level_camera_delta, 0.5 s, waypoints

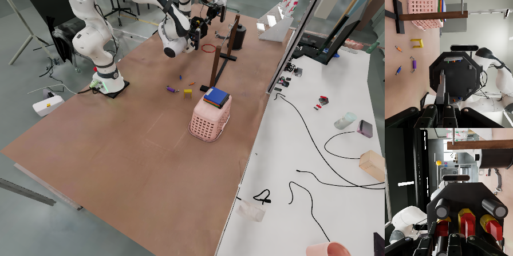R 54 540 1213, 43 -4 90, 2 100 3, 20. L 133 582 1377, -42 10 -90, -4 -99 -9, 6. Camera 871, 5 81 58, 100 -6 0

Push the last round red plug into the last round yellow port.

R501499504500500500510 L498500499500501500494
